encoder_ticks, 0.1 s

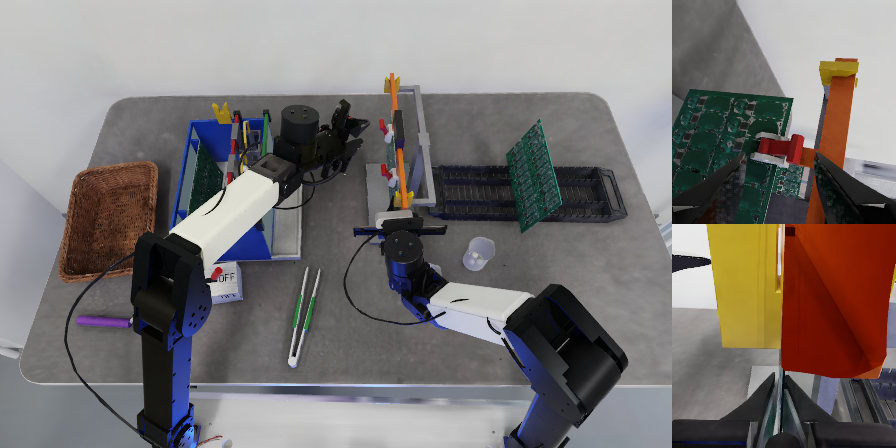R joints 40 105 48 47 38 6, 433 -80 156, 98 4 -17, 4 -100 0, 2. L joints -25 121 101 -1 17 -82, 545 -12 226, 67 -65 -37, 26 -26 93, 41. Camera -7 5 870, 47 4 -88, 4 -100 -2
2498,3247,2589,2582,2476,2120,2,1759,3426,3196,2039,2239,1120,41

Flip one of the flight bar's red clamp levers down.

2498,3244,2590,2579,2477,2121,0,1758,3431,3202,2036,2235,1116,42
